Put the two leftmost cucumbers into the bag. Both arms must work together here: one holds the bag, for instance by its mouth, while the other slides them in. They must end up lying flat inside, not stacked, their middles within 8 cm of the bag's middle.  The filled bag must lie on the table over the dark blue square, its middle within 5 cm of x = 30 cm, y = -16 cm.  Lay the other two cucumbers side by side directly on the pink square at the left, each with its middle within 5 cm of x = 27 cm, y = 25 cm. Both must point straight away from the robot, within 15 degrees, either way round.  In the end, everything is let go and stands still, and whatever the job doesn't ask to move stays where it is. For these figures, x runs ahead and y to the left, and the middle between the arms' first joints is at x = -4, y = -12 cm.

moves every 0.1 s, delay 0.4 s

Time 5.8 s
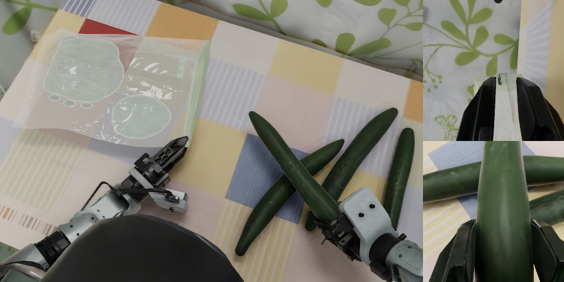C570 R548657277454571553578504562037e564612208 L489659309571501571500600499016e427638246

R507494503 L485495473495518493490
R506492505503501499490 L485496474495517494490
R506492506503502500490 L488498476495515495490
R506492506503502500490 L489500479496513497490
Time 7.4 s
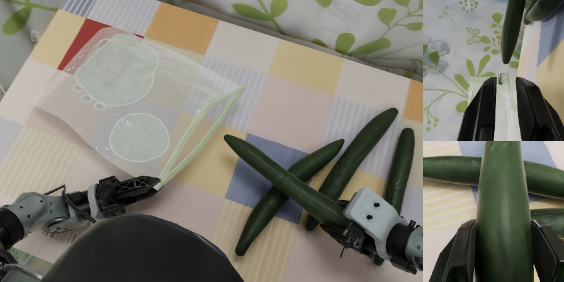C570 R548656276442571541560502580037e564612212 L479655288595491529513598488015e416626252

R488500510
R476499519499499499490
R459500530498498498490
R452504534497498497490
R449506535496499497490
R451508534495499497490
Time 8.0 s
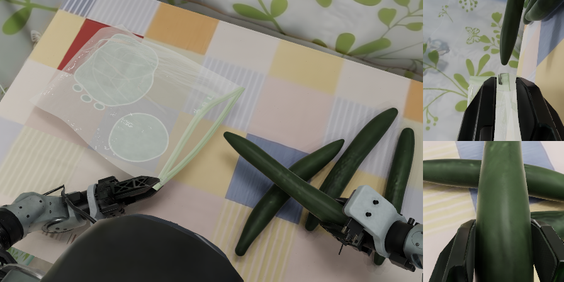C570 R547655278442570542560501580037e564613214 L479655288595491529513598487015e416626252

R453510532495500497490
R455511533495501498490
R458511532496501497490
R459509533497501497490e461504540
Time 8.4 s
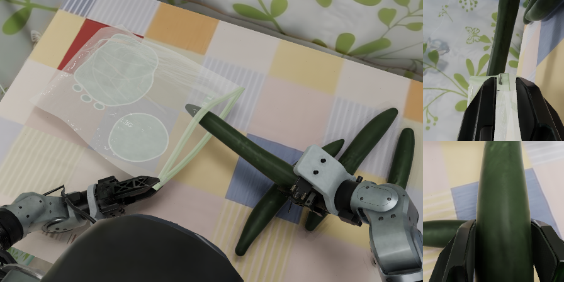C570 R529653292442571540558501582037e561617228 L479655288595491529513598487015e416625252

R463508531498501497490e460501535
R466507530498501497490
R474506525499501498490
R477509520500500499490
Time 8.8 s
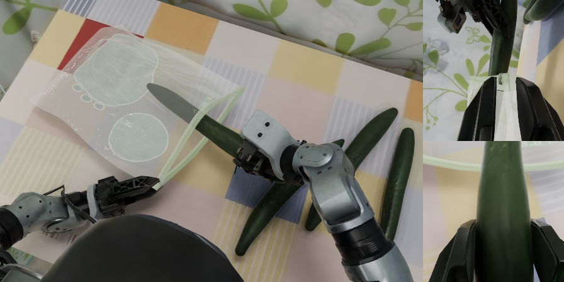C570 R511655304441572536557506582037e551619245 L479655288595491529513598487015e416625252

R483513512500499503490
R485515509501498506490
R489513506501498507490
R490512503501498506490
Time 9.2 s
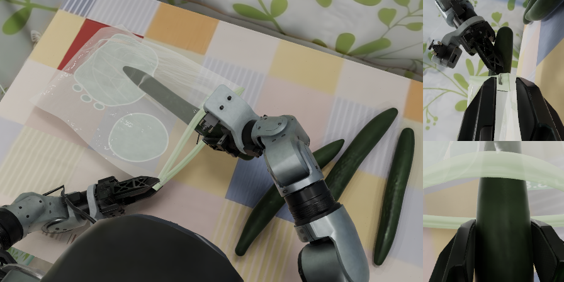C570 R498658314441573535559509580037e538619255 L479655288595491529513598487015e416625252

R493507501501498503516 L501498500
R495502500502498500516 L501498500
R500500496501497498513 L501498500
R505501491500497498500
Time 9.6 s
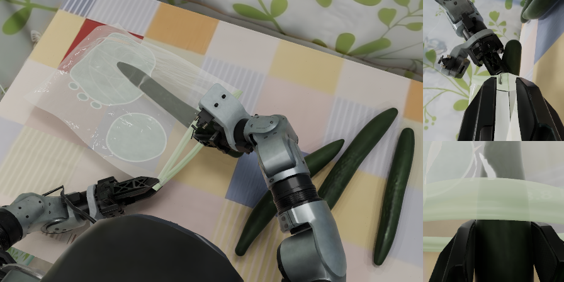C570 R495663316435568535559515579037e532619257 L478656288595493529511599487015e416625252

R512501485502497497500
R515501481504496497500
R517500479506495496500
R517500479508494495500
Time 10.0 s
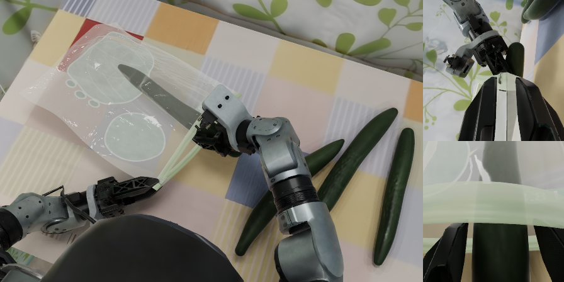C570 R496664317434565537559515579052e533620256 L478655288595492529512598487015e416625252

R516501480508495495500
R514501482509495495500
R505500489506495497500
R498499496504496498500
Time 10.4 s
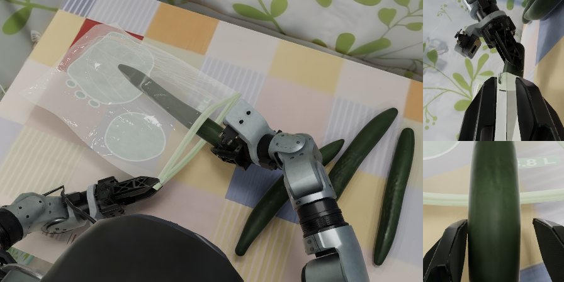C570 R504665312435565539559512580052e540624250 L479655288595492529512598487015e416626252

R493499499501497499500
R495501499
R495501498
R495501498
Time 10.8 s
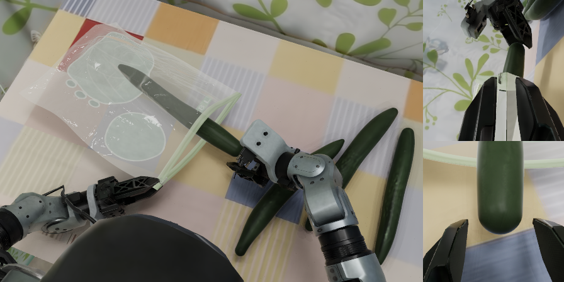C570 R511665306436564543557503582052e548626241 L479655288595492529512598487015e416626252

R496501499
R498502499
hold
hold
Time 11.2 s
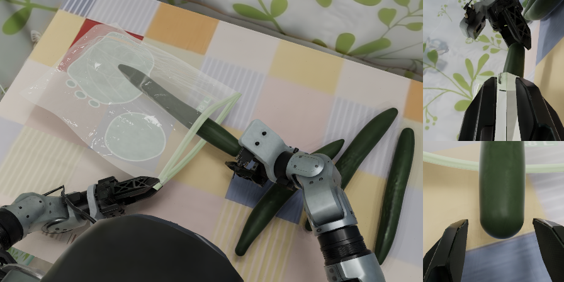C570 R511665306436564543557502582052e547626241 L479655288595492529513598487015e416626252

hold
hold
R497498503500500500495
R494496505500499500495
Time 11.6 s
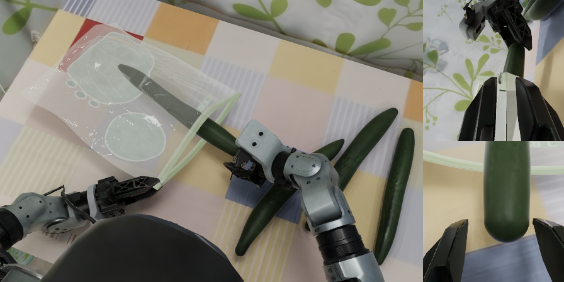C570 R510665306436564542556502583052e547626242 L479655288595492529513598487015e416626252

R492496506500499500488
R493497506500499500490
R496498504500500500460
R499500502500500500461
R492500506499499500468
R484500511499498500468
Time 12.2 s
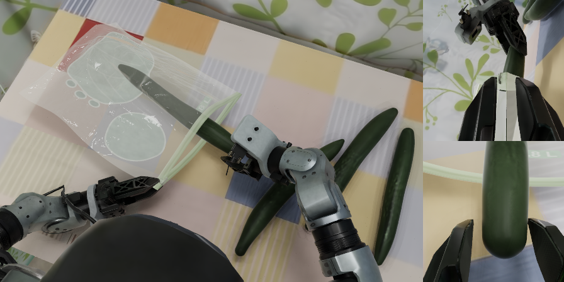C570 R508663308435564541555501584041e546626244 L479655288595492529513598487015e416626252

R475501516500497500468
R471502518500496500490
R471502519500496500490
R474502518500496499490
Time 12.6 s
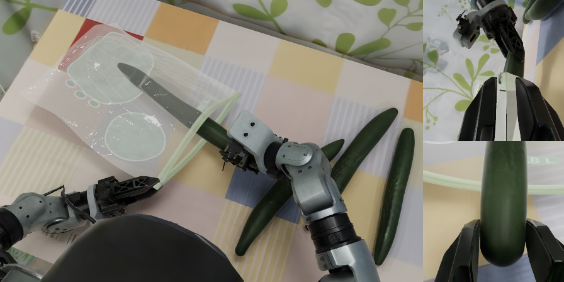C570 R506663310435564541554501584033e544625246 L479655288595491529513598487015e416626252

R482502513
R488503510
R495502505499499500515
R499501502500500500515
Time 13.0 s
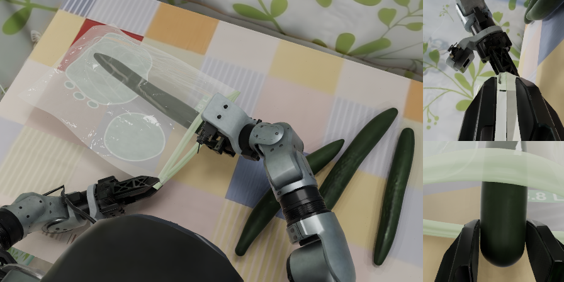C570 R495663317433564538550501586033e534622254 L479655288595491529513598488015e416626252

R508497495500500501513
R515492492
R520489484501502500500
R519488478501504501500
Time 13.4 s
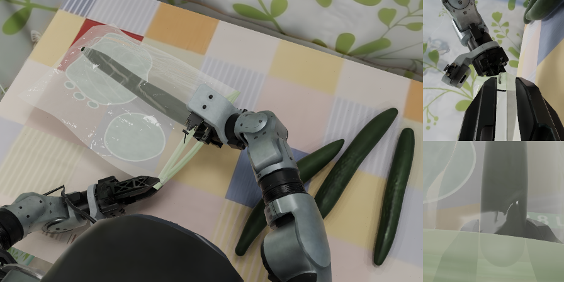C570 R491663320433565536549502587039e528618258 L479655288595491529513598487014e416626252

R518487472502511501508
R517485469503517502508
R517484465503525503510
R517484464504531503506
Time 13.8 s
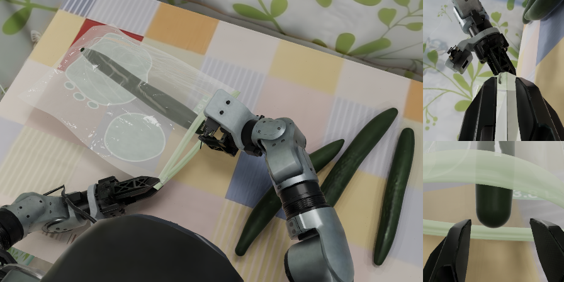C570 R499663316435566539552501585047e536622253 L479655288595492529512598487014e416626252

R519484464505535502509e483534451
R524485464505537500506e470532452
R528486464505538499509
R532489462504539498507
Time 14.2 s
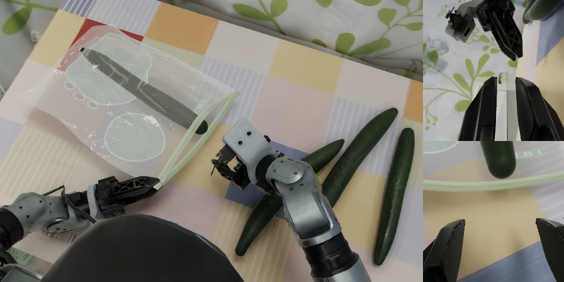C570 R506661304446564554572501570058e544630238 L479655288595492529513598487014e416626252

R528491462503536498509
R525492464503534498506
R519493468503528499506
R510492473503522501500e517491468
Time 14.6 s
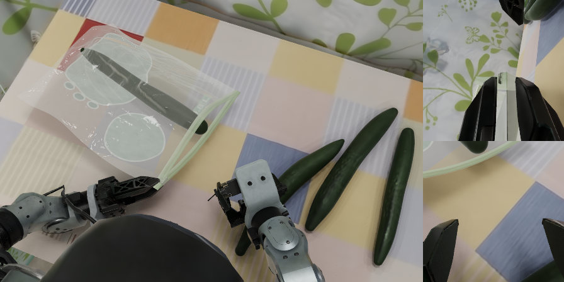C570 R513657290474561575595502531069e535641220 L479655288595492529513598487014e416626252

R496490484504511505500
R491494492502505506500
R491497496501500504500
R493498496
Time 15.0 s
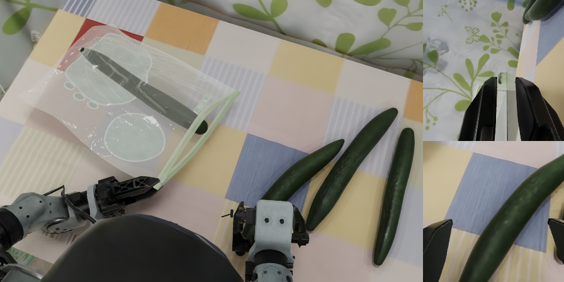C570 R525656278511559580599496489078e526642207 L479655288595492529513598487014e416626252

R493498497
R493498497
R494498498
R496496499
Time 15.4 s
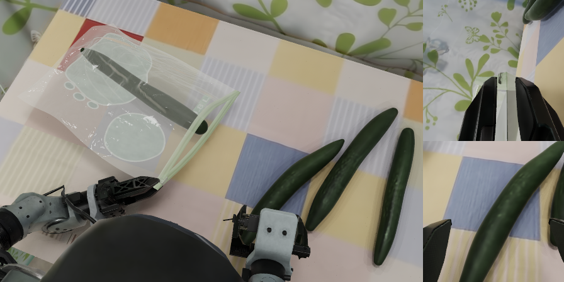C570 R525655276516558580598499481079e530641203 L479655288595492529513598487014e416626252

R497495500
R498495500
R499495500
R499494501
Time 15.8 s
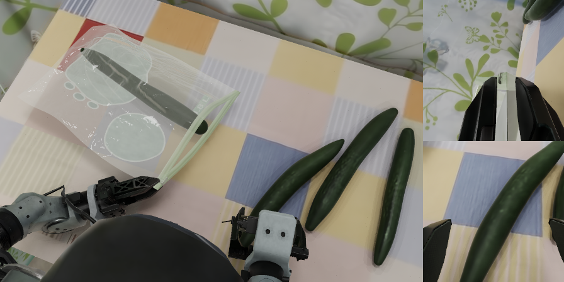C570 R524655275516559579598500481079e530641203 L479655288595492529513598487014e416626252

R499494501
R499494501
R499494501
R500494502
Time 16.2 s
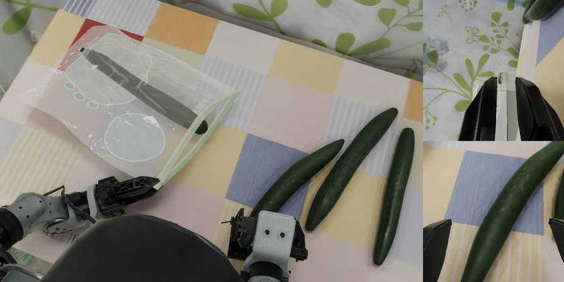C570 R524656275515559579598500481079e530641203 L479655288595492529513598487014e416626252

R500494501
R500503504499497500500
R501512507496494501500
R503524510492493501500
R506539508487494501500
R509552506484497501491
R512557504482499500491
R512552502485501499491
R512547500487503499495
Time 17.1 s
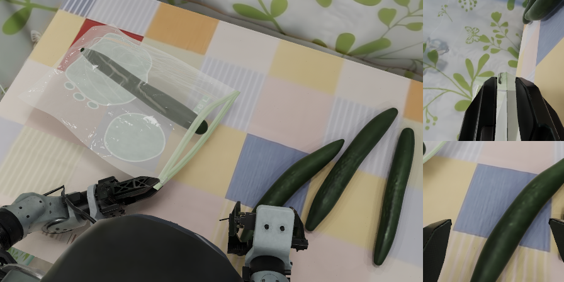C570 R522653279507556583600502491079e533641205 L479655288595492529513598487014e416626252

R513540497488504498460
R513534495488504498460
R513531493489504498460
R513531492488504498467
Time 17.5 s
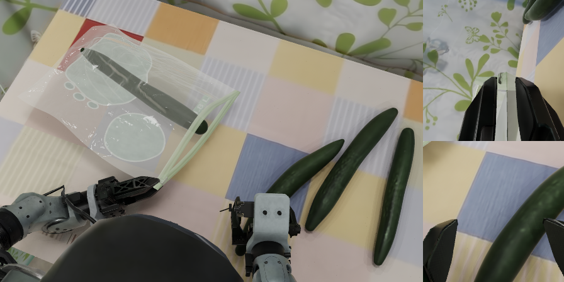C570 R521661283500560580600503497068e536640208 L479655288595492529513598487014e416626252

R513531493489504498479
R513531492488504498500
R512516493490504498500
R510499494492503498500
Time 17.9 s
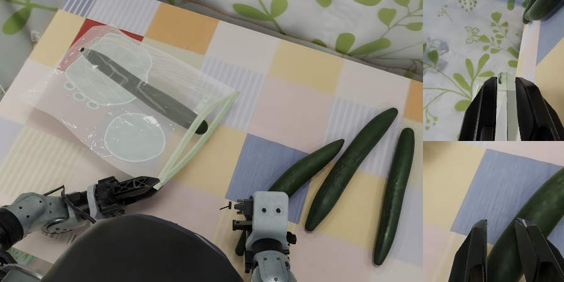C570 R521662284500560580600503497021e536640208 L479655288595492529513598487014e416626252

R510486492493499499500
R511482491494494499500
R518487487493487499500e532486506
R521491485493482499500e551472494
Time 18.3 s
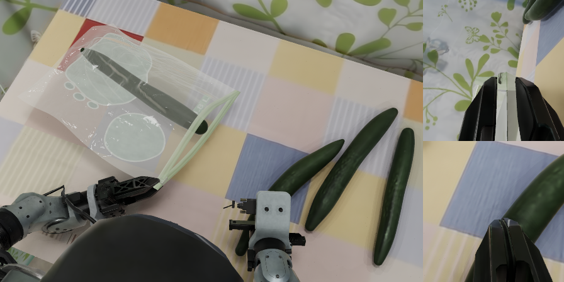C570 R523664283503564577600501495000e537640209 L479655288595492529513598487014e416626252

R525499483493476501500
R525501487495472504500
R530503492497471501500
R528503497499470501500
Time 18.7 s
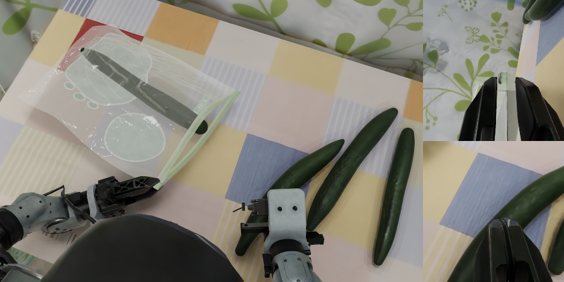C570 R526655282499564577600498503000e539640214 L479655288595492529513598487014e416626252

R524504500499470500500
R523505502499470498500
R521506503498472497500
R521507502497474497500
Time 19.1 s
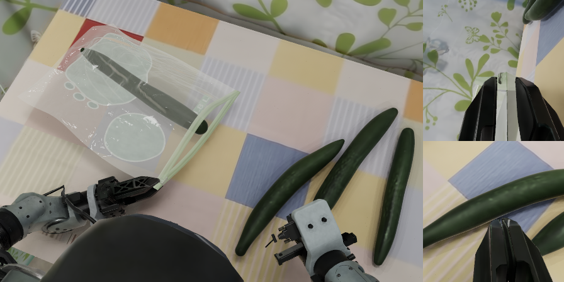C570 R533654274467569564589500546000e559620204 L479655288595492529513598487014e416626252

R521508501497479497500
R521508501497483497500
R519507501497493497500
R519505503498501498500
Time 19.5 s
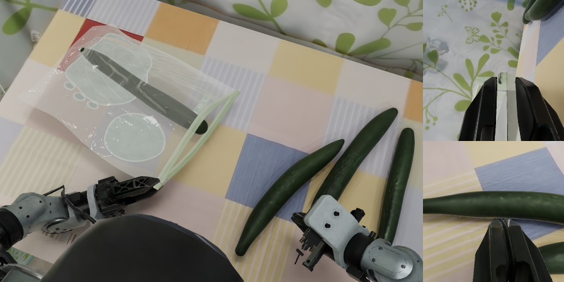C570 R534653274442568545561499579000e563613208 L479655288595492529513598487014e416626252

R518503503498505498500
R519502505499506498500
R518501506500507498500
R518501506500507498500
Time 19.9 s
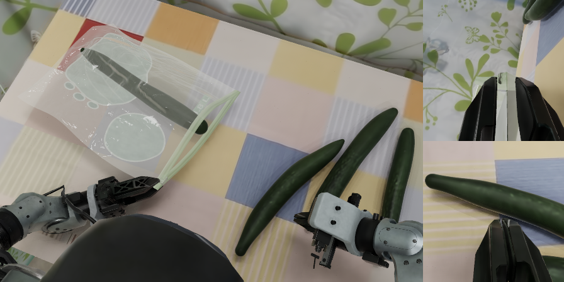C570 R535655274434570529539499592000e564614214 L479655288595492529513598487014e416626252

R514500506500506499500
R510500503500504499500
R506500502
R502500501
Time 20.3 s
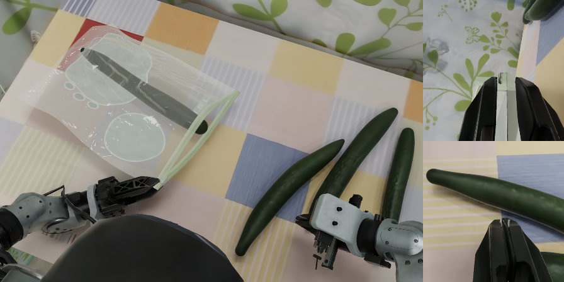C570 R536655273435571528540500592000e564614214 L479655288595492529513598487014e416626252

hold
hold
hold
R496501501500508501540
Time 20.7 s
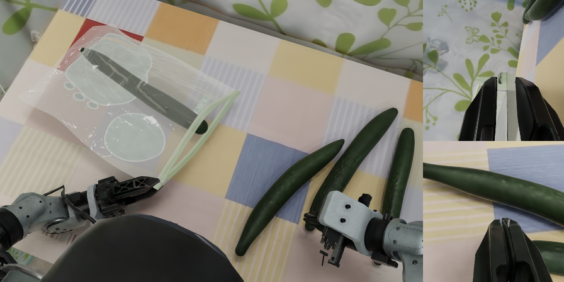C570 R539655274437571531543499590000e564614214 L479655288595492529513598487014e416626252

R493501502501516502540
R488500502502524503540
R487499504504529502540
R485499505504533502535
R484499505504535502519
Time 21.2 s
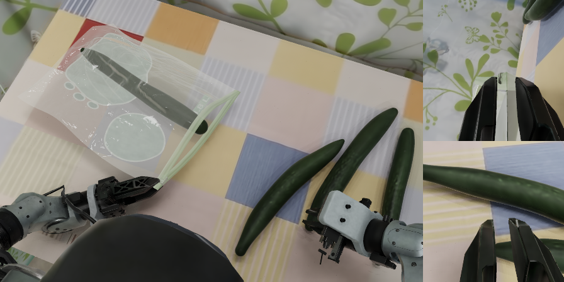C570 R539656275438571533546499589011e564614213 L479655288595492529513598487014e416626252

R485500504503536502506
R486502502502536501500
R486503500502536501500e456548501
R485505498501535501500e446547504
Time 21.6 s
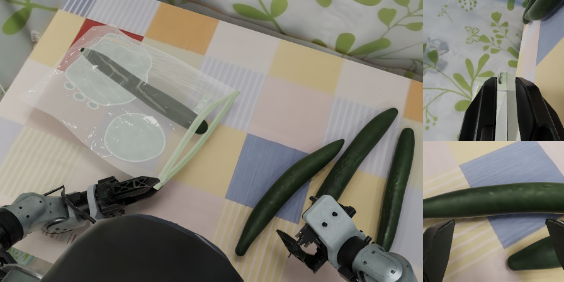C570 R534657276454567558578498563076e560618205 L479655288595492529513598487014e416626252

R488510497499532500500
R488515497497527499500
R489521498496519499500
R491525501495514499500
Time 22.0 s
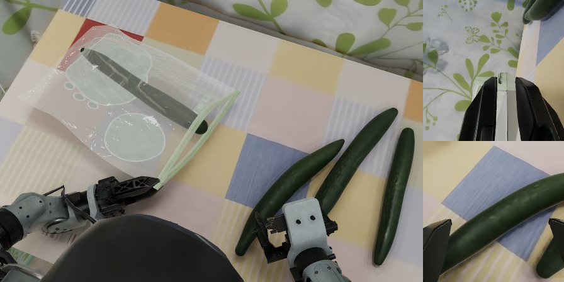C570 R529657279484562577598501520079e549632204 L479655288595492529513598487014e416626252

R492526504495507500492
R491526505496502501492
R493521505498499501492
R492515506
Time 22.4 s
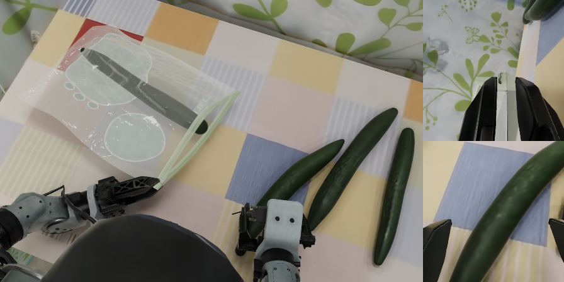C570 R527662279510564576599501486079e533641206 L479655288595492529513598487014e416626252

R492508504
R492503501
R491500500
R491499500
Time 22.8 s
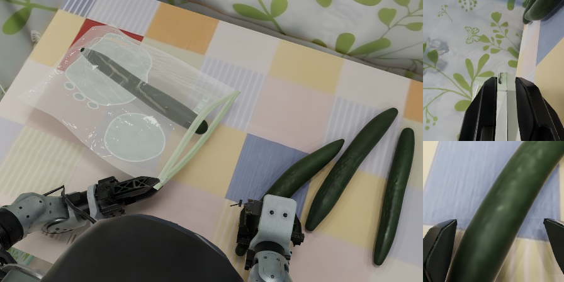C570 R527670281514567572598501480070e531642207 L479655288595492529513598487014e416626252

R491500500
R491499500
R493499500
R496499500
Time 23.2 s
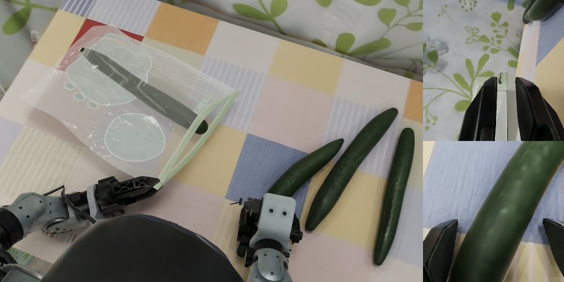C570 R527672281514567572598501479069e531642207 L479655288595492529513598487014e416626252

R497499500
hold
hold
hold
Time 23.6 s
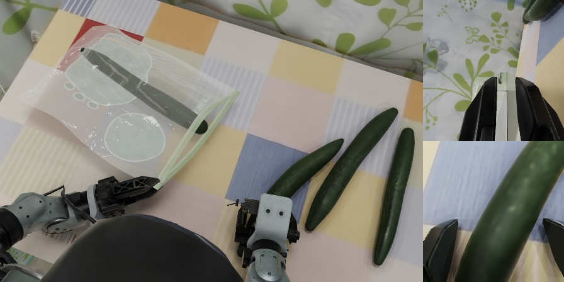C570 R526672281513567573598501481069e531642207 L479655288595492529513598487014e416626252

hold
R500501500500500500460
R500501500500500500460
R500501500500500500460
R499501500500500500461
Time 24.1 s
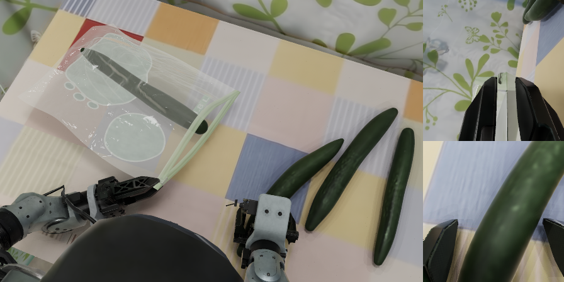C570 R525672281513567573598501482069e531642207 L479655288595492529513598487014e416626252

R500501500500500500463
R501501500500500500463
R501500500499500500463
hold
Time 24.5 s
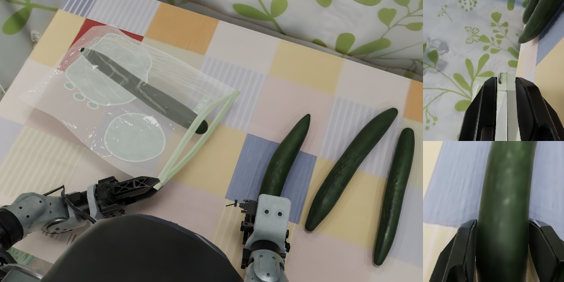C570 R525672281513567573598501481037e531642207 L479655288595492529513598487014e416626252

R500488500
R501476500
R504465500501497500490
R507459500503493500490
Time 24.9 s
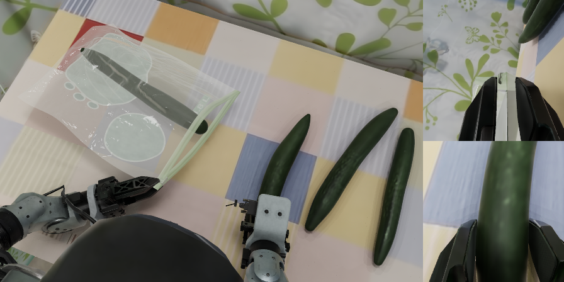C570 R525672281513567573598501481037e530642207 L479655288595492529513598487014e416626252

R513467495502484500490
R516474491501478500490
R522484489500471500490
R520488491501467502490e574442468
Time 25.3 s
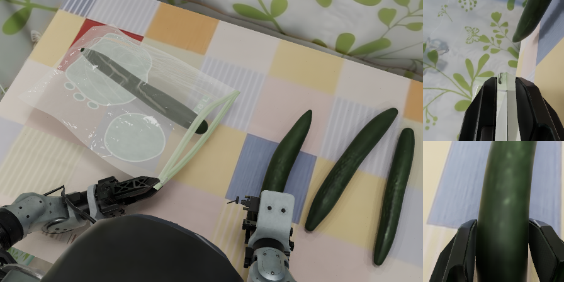C570 R526665281511569572599501484037e531642210 L479655288595492529513598487014e416626252

R517491495502465503490e560437471
R509491501504463505490
R506490506506463504490
R508493506505463501490
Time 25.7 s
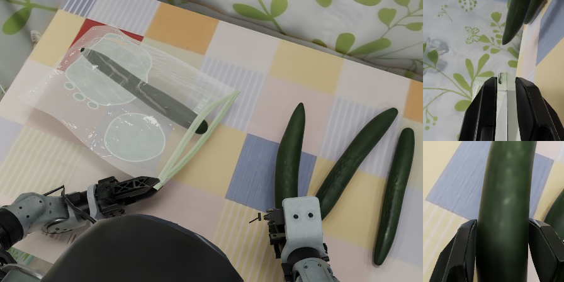C570 R533659276491571570599499514037e545635209 L479655288595492529513598487014e416626252

R505494506504464500490
R505495505503465499490
R505497503502471499490
R506497502501475499490
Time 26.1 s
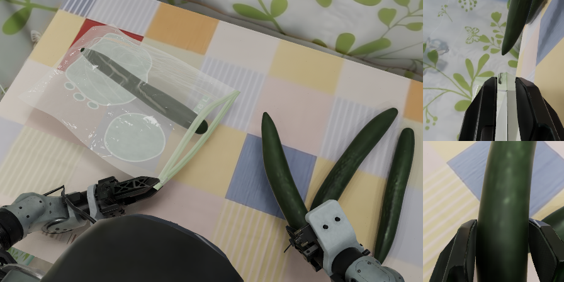C570 R537658273458570557583504555037e560617204 L479655288595492529513598487014e416626252

R506497502502486499490
R506496504502495499490
R505494505
R504492507503501500490
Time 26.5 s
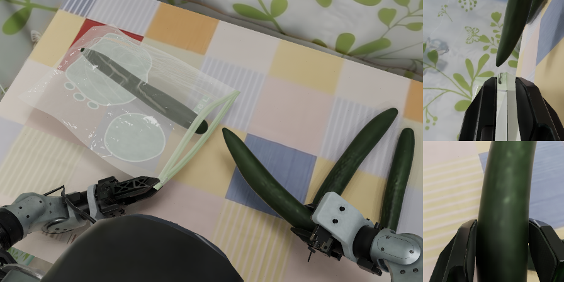C570 R537658274437569536553504584037e563616211 L479655288595492529513598487014e416626252

R504492507504501499490
R505492508504501499490
R504492507504501499490
R503494505
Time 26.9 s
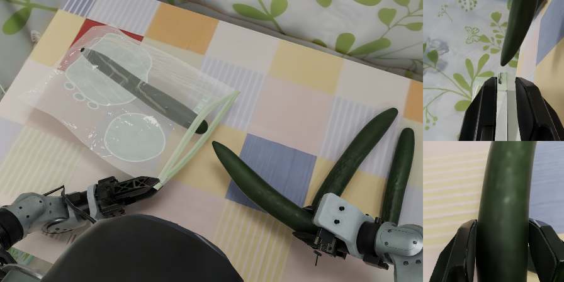C570 R537659273434570529545505589037e563616214 L479655288595492529513598487014e416626252

R502497502
hold
hold
hold
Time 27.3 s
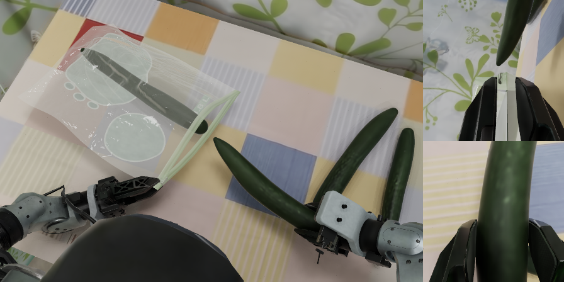C570 R538658274435569531545503589037e563616214 L479655288595492529513598487014e416626252

hold
R486502507
R472504514500499501490
R454507521499498502490
R447511524498499501490
R444510527495499502490
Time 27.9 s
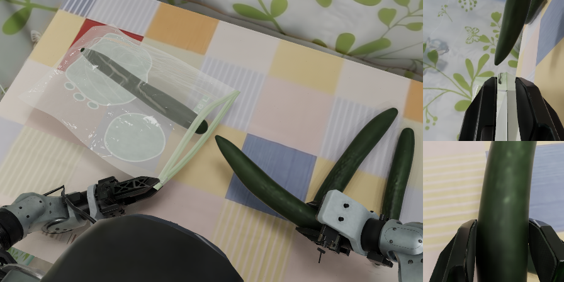C570 R538657275435569532546502589037e563616215 L479655288595492529513598487014e416626252

R447509527493499502490
R450507528490500502490
R452505528489500503490
R455505527490500502490
